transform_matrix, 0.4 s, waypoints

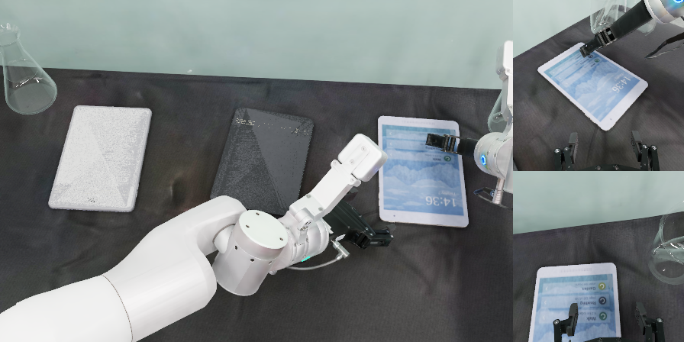R 695 -318 45, 66 4 -75, -9 -99 -14, 70. L 567 -164 51, 54 -65 -54, -77 -64 1, 69. Camera 107 -13 840, 56 1 -83, 2 -100 0
right matrix: 0.745 -0.087 0.662 0.695 -0.155 -0.987 0.045 -0.318 0.649 -0.136 -0.748 0.045; gripper: 0.070
left matrix: 0.353 -0.767 0.536 0.567 -0.412 -0.641 -0.647 -0.164 0.840 0.008 -0.542 0.051; gripper: 0.069

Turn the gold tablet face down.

right matrix: 0.744 -0.088 0.662 0.695 -0.156 -0.987 0.044 -0.318 0.649 -0.136 -0.748 0.045
left matrix: 0.378 -0.791 0.481 0.567 -0.396 -0.607 -0.689 -0.173 0.837 0.070 -0.543 0.049; gripper: 0.070
